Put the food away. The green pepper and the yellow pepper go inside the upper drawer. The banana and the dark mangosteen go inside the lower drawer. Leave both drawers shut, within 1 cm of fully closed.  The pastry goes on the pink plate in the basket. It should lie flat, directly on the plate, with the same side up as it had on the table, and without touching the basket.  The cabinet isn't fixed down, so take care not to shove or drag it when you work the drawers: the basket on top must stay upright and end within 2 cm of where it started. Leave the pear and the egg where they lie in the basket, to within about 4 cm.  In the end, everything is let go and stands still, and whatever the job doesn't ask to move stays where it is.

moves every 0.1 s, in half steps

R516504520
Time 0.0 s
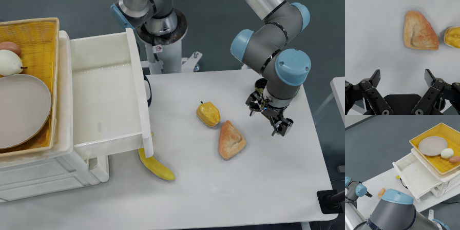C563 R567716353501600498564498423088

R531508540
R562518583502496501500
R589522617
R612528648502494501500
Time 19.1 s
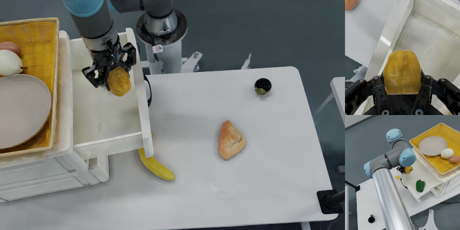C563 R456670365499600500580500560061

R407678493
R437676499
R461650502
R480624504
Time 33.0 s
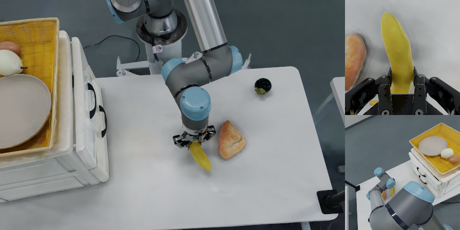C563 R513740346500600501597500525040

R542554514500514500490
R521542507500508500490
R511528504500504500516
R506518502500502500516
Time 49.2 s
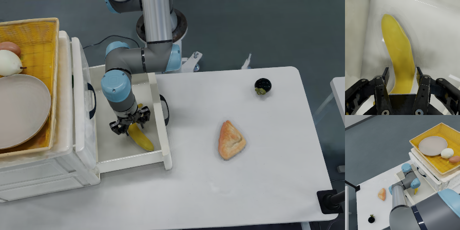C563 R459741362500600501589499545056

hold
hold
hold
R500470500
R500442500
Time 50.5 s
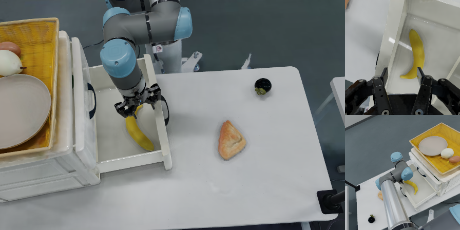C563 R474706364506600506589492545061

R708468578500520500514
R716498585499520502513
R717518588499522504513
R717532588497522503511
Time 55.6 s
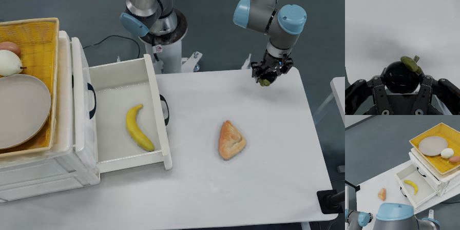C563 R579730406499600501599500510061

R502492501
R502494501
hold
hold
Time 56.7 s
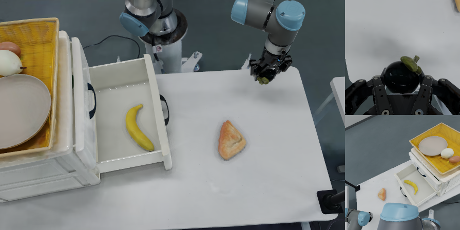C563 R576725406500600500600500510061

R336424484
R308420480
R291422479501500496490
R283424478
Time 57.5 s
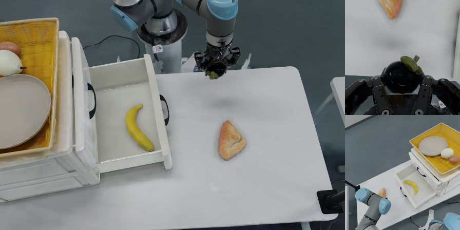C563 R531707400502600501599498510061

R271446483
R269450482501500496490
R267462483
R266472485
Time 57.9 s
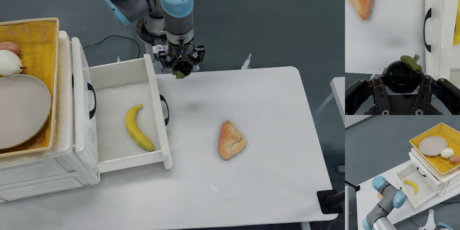C563 R500700397504600501599496510059

R266494485501500498460
R267514488501500498460
R280554494500500500460
R293590499
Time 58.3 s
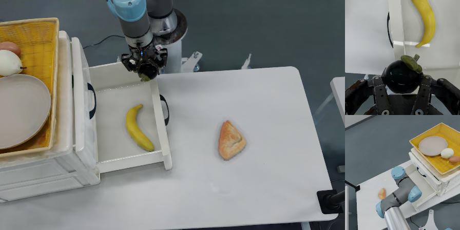C563 R472701395504600501599496510058

R327634510499500504490
R356668520500500506490
R396678526499500508490
R429678528499498508490
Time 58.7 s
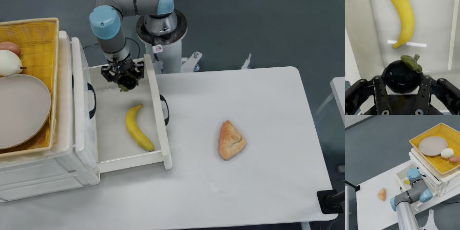C563 R455716396503600501600497510058

R456652523
R475626519
R487592513
R493566508
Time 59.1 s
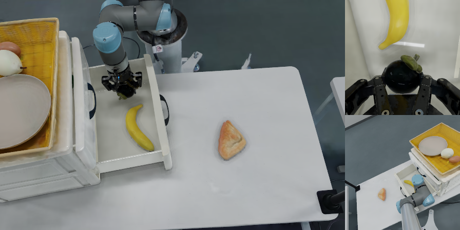C563 R450734398500600500599500510058

R496542505500500500522
R499526504500500500522
R499516504500500500522
R499510504502500501522
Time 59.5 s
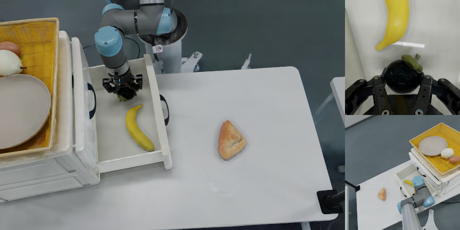C563 R450738398500600500599500510068

R499506504502500501519
R499504502
R499504502
hold
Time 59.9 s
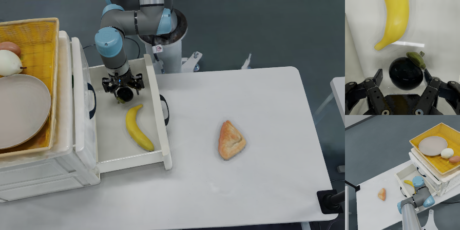C563 R450739399500600501599500510080

hold
hold
hold
hold
R500470500
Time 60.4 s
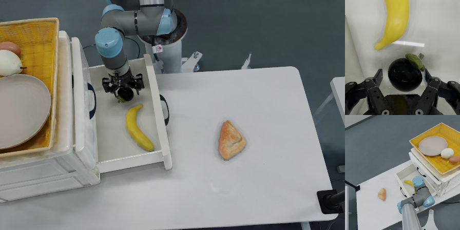C563 R450739399500600501599500510080

R500442500
R499390491497508503500
R498346482497518508500
R518322472494532517500
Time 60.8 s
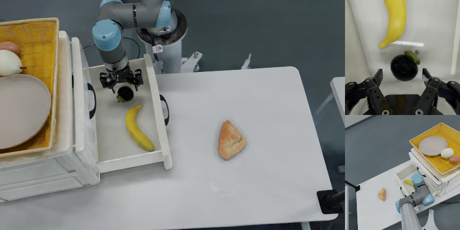C563 R450731398499600501600501509080

R538308464491544526500
R589328463484552539489
R631350463481556549489
R673398464475556555475
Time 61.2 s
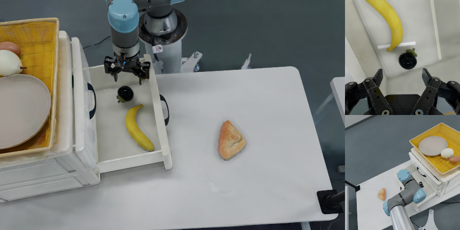C563 R459708393484599498598516487075

R700438467471556560475
R706494467465552564469
R704536467463550565471
R664586461459546564482
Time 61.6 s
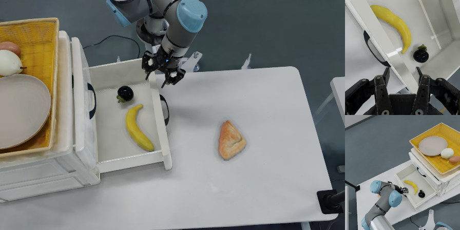C563 R482706389457590494585538462049

R627624457458540560485
R567628458464532549500
R521624458470524538500
R482590466479516524500
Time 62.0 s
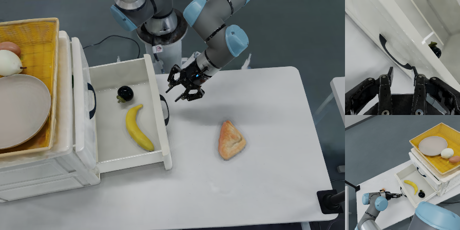C563 R493720384438577489568547444040

R458560475486510516500
R441534482493504508500
R429516484496502505500
R407508483
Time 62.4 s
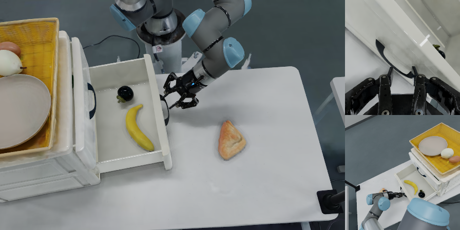C563 R488725381434574488564548440040

R386504480
R362500476
R347500473
R336498471
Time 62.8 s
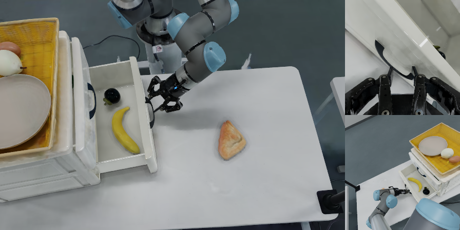C563 R472726378433573487564548440040

R330498471
R328498470
R328498470
R344500474
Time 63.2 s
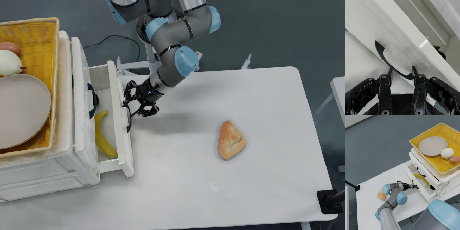C563 R452726374433574487564548440040

R362500478
R391500484
R415500488
R439500492
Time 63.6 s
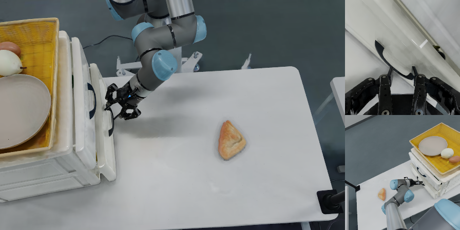C563 R438726372433573487564548440040

R457500496
R472500497
R484500499
R490500499
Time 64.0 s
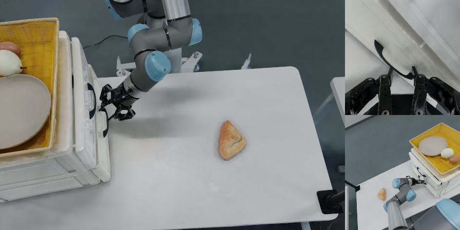C563 R434726371433573487564548440040

R494500498
hold
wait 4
R525500502
R549500504501500498500
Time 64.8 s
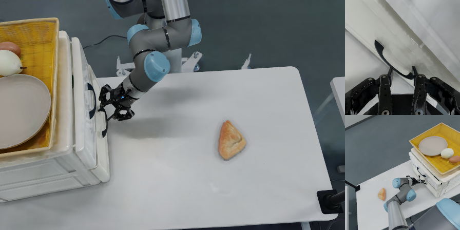C563 R434726371433573487564548440040

R599504496502500488500
R639506484505500480500
R673510471506500470500
R694514459508500465500
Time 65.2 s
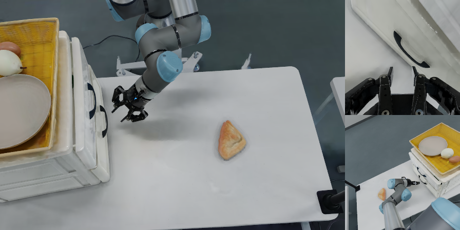C563 R448727369438578488567544441040

R707516451507500460515
R713518446509500456515
R716520443509500456527
R719520442509498455527
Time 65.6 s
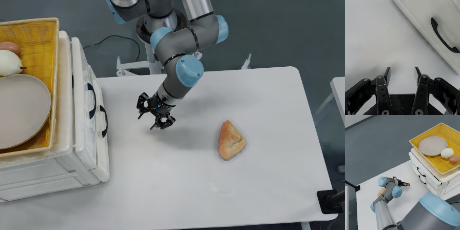C563 R473729362453588491574534442053

R719520442509498455528
R719520442509498455524
R719520442509498455524
R719520442509498455521
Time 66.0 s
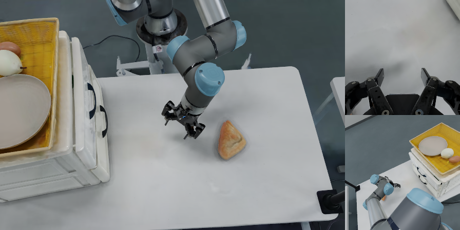C563 R496731356468595494580523444076

R719522442509498455512
R718524440509500455509
R700528446510500459500
R682532451509500461500
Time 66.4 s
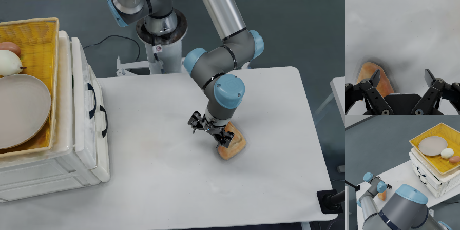C563 R522733349487599497583510445088

R641538464506500470500
R605544473505500479500
R567536485503500486500
R539526492503500492500
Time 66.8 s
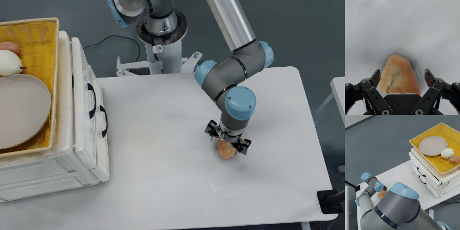C563 R538738344499600500584501445088

R522516497
R513508500
R508504501
R506502502
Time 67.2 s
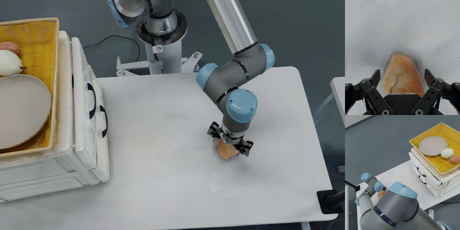C563 R540740343500600500584500445088

hold
hold
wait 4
R497518501500498500500
R497538501
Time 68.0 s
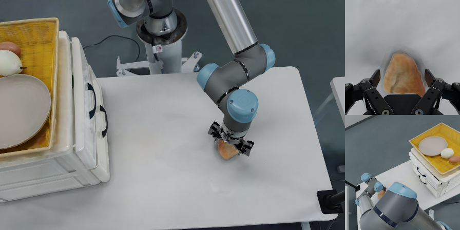C563 R541740344500600500584500445088

R497548501
R497552501
R502544505
R505536510
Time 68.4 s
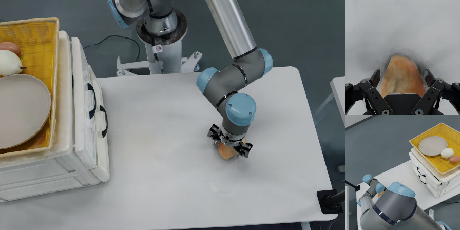C563 R541746344500600500584500446088

R509526516
R514516522
R512510521
R511506518
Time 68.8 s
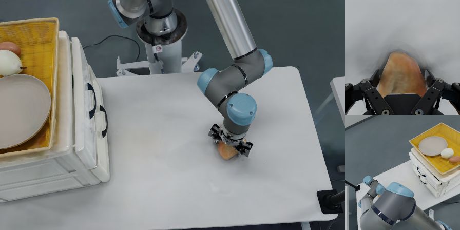C563 R542749346500600501584500446088

R508500513
R506498508
R504496506498498499480
R503496503498498499480
